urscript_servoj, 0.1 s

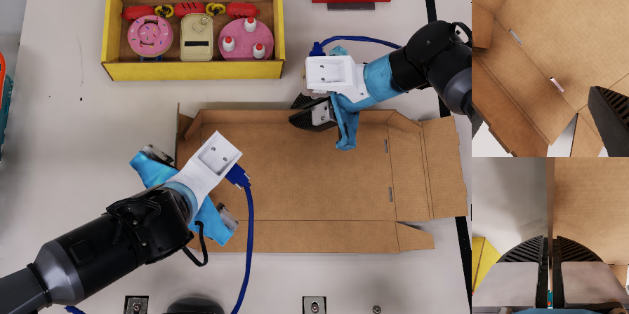R joints 0 118 -79 43 65 -110, 379 -129 180, -3 61 -79, -100 0 4, 2. L joints -55 94 -60 19 48 -23, 249 44 208, 34 -5 -94, -65 -74 -19, 95. Camera 122 -29 834, 27 1 -96, 0 -100 -1
servoj([0.0065, 2.0546, -1.3721, 0.7510, 1.1299, -1.9256]) # right
rq_move(248) # right
servoj([-0.9620, 1.6420, -1.0420, 0.3287, 0.8416, -0.3960]) # left
rq_move(2) # left

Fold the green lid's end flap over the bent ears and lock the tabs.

rq_move(255) # right
servoj([-1.0725, 1.7187, -1.1283, 0.4258, 0.9331, -0.5237]) # left
rq_move(1) # left
